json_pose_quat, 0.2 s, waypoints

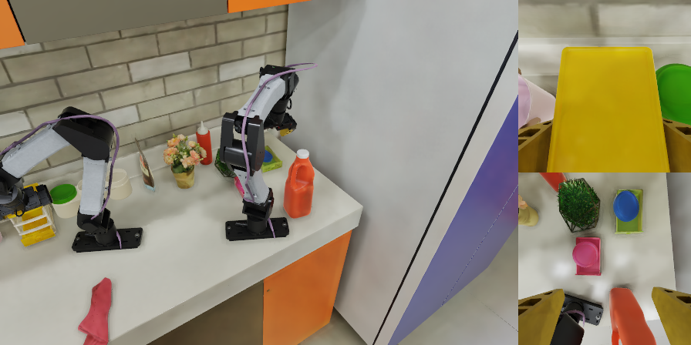R 193 -286 236, 31 12 -94, 34 -94 -1, 94. L 76 467 106, 57 27 -77, 45 -89 3, 94. Camera -742 -157 848, 77 -8 -63, -10 -99 1
{"right": {"position": [0.193, -0.286, 0.236], "rotation": [0.031, -0.971, -0.168, -0.165], "gripper": 0.094}, "left": {"position": [0.076, 0.467, 0.106], "rotation": [0.066, -0.916, -0.221, -0.330], "gripper": 0.094}}

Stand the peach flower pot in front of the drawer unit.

{"right": {"rotation": [0.031, -0.971, -0.169, -0.165]}, "left": {"position": [0.076, 0.465, 0.120], "rotation": [0.062, -0.916, -0.223, -0.327]}}
